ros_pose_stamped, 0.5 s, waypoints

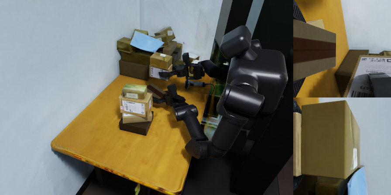R 482 -241 201, 96 -4 -26, -4 -100 0, 78. L 470 -144 61, 83 -43 -34, -46 -89 0, 98. Camera 108 913 906, 31 -73 -61, -92 -39 0
right_pose: {position: {x: 0.4817, y: -0.2414, z: 0.2011}, orientation: {x: 0.794, y: -0.014, z: 0.608, w: 0.014}}
right_gripper: {position: 0.0775}
left_pose: {position: {x: 0.4705, y: -0.1439, z: 0.0614}, orientation: {x: 0.796, y: -0.196, z: 0.557, w: 0.136}}
left_gripper: {position: 0.0976}

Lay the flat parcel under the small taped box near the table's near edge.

right_pose: {position: {x: 0.4817, y: -0.2415, z: 0.2013}, orientation: {x: 0.794, y: -0.014, z: 0.608, w: 0.014}}
right_gripper: {position: 0.0616}
left_pose: {position: {x: 0.4488, y: -0.1255, z: 0.0884}, orientation: {x: 0.794, y: -0.207, z: 0.554, w: 0.144}}
left_gripper: {position: 0.0845}
